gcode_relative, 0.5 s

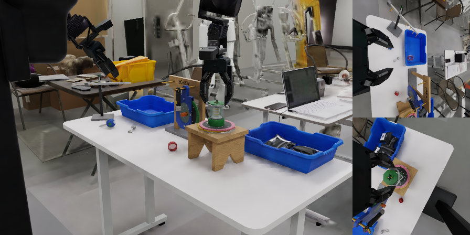R 471 -251 219, 1 0 -100, -42 91 0, 66. L 361 247 267, 55 -5 -84, -7 -100 1, 75. Camera -436 -1059 540, 64 71 -30, 75 -67 -1

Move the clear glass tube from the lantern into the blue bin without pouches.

T1 G91 G1 X-4.0 Y7.2 Z26.0 A0.1 B0.1 C-4.4 S24.3
T2 G91 G1 X0.0 Y0.0 Z0.0 A0.0 B0.0 C0.0 S74.0
